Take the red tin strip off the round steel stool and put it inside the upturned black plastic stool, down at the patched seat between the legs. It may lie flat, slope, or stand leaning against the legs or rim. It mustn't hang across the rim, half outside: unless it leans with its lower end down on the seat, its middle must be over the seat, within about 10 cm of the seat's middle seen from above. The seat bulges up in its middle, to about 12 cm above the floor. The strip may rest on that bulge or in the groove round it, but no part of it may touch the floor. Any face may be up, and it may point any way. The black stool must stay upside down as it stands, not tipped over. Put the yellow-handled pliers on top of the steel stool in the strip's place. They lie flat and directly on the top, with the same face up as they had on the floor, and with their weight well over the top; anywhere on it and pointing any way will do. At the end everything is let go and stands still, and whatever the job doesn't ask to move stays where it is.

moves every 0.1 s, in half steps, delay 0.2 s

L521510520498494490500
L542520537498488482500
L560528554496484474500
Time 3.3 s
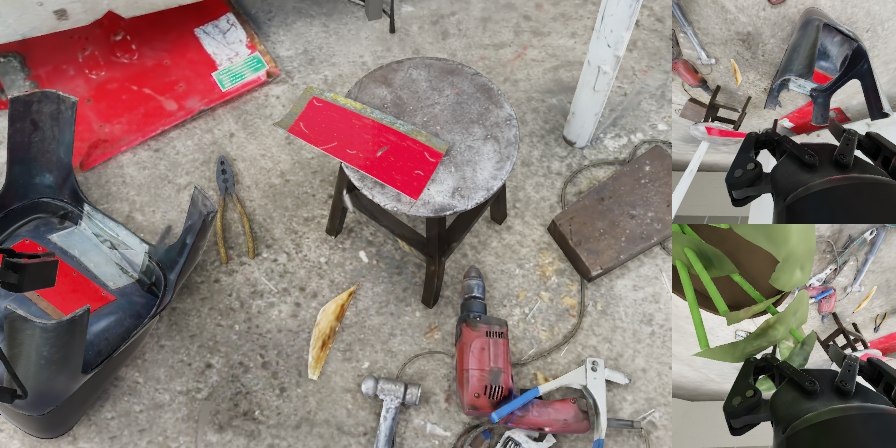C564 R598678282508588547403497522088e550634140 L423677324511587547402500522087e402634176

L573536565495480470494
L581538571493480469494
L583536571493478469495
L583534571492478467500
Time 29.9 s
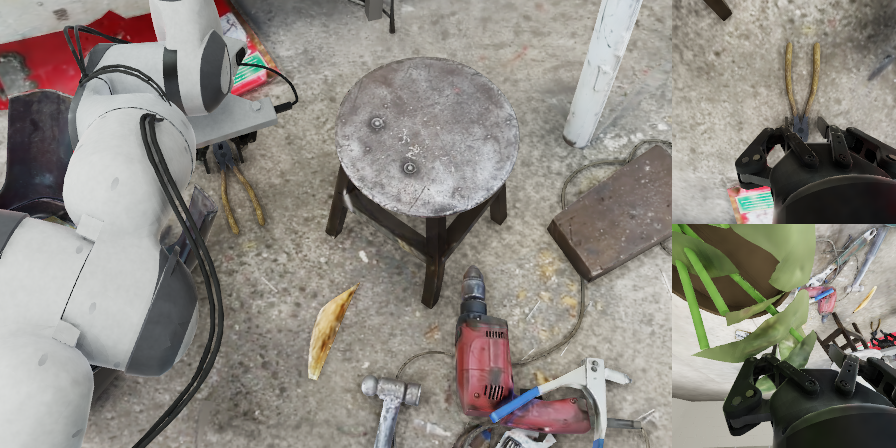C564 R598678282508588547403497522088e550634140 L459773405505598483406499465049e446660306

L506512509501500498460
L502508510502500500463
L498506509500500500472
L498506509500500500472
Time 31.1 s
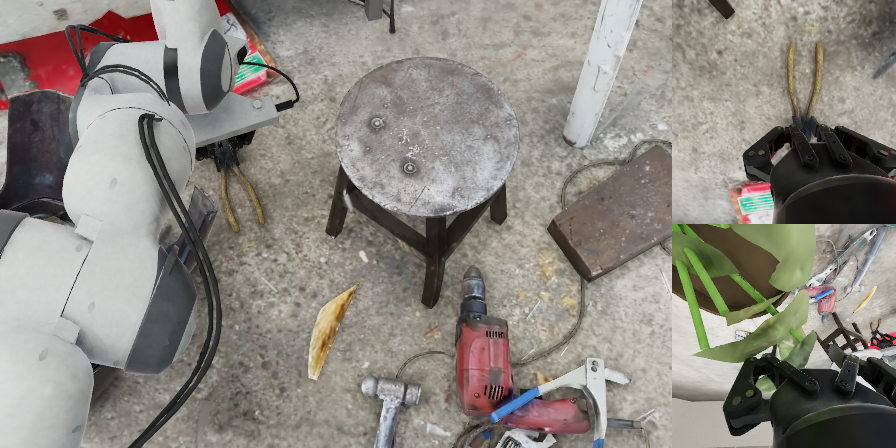C564 R598678282508588547403497522088e550634140 L460774406507598483406500465028e445662307

L502380518
L503388512
L498408499
L493438487
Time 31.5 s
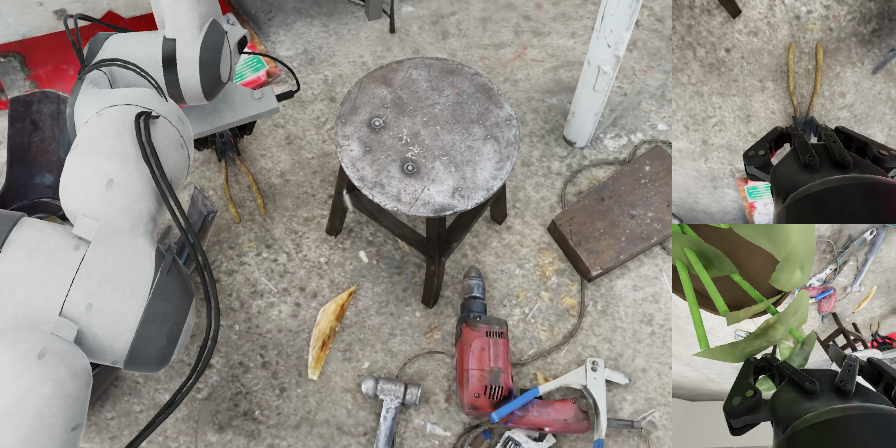C564 R598678282508588547403497522088e550634140 L461769409508599485406502466028e445662307

L489460480495500505490
L489468478495500505490
L489468478495500505490
L491468480495500505490
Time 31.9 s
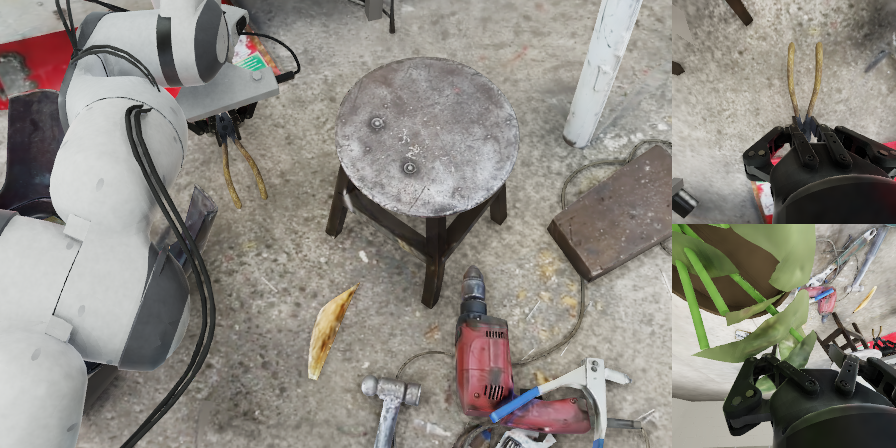C564 R598678282508588547403497522088e550634140 L461763411508599485406503466028e444660307

L494472483
L497482486
L500494490
L500504492
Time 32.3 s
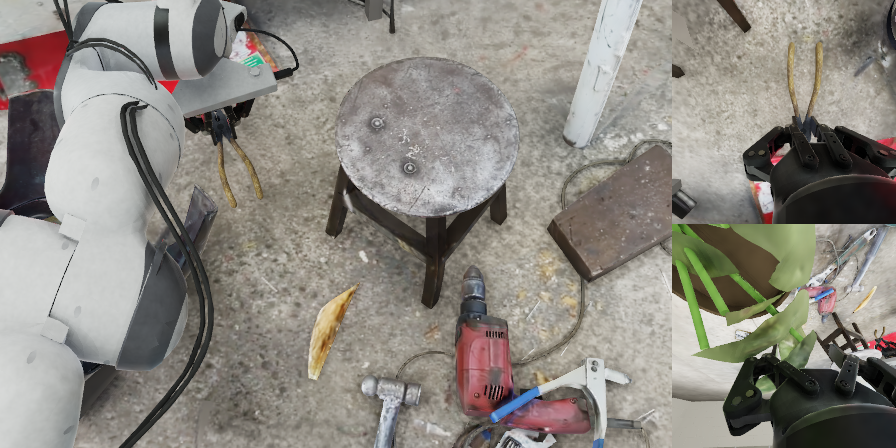C564 R598678282508588547403497522088e550634140 L460759409506598483406500466028e444659306

L501508496
L500506500
L499504506
L500500508
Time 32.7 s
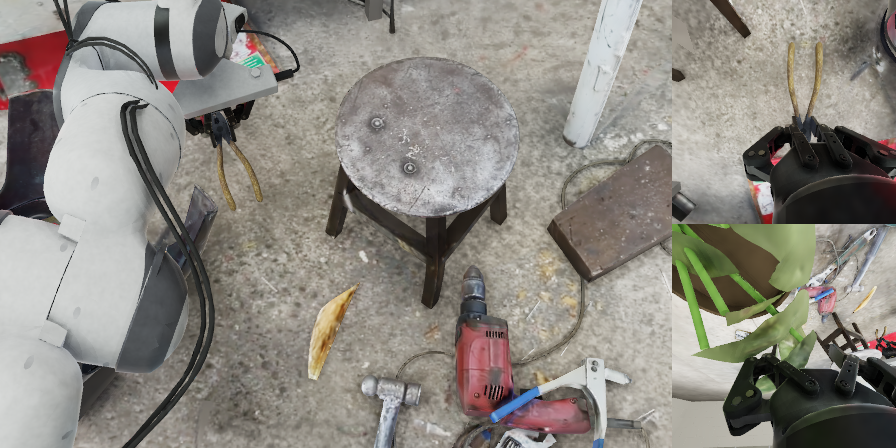C564 R598678282508588547403497522088e550634140 L460759407506598482406499466028e444657305

L500500508
L502500508
L502500508
L501500506
L503500505
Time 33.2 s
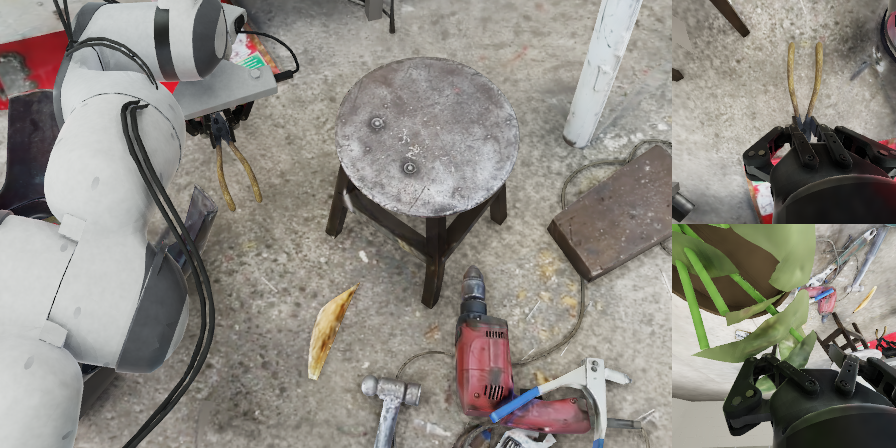C564 R598678282508588547403497522088e550634140 L460759408506598483406499465028e444657305

L503500503
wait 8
L501456506
L502410510
L506366509
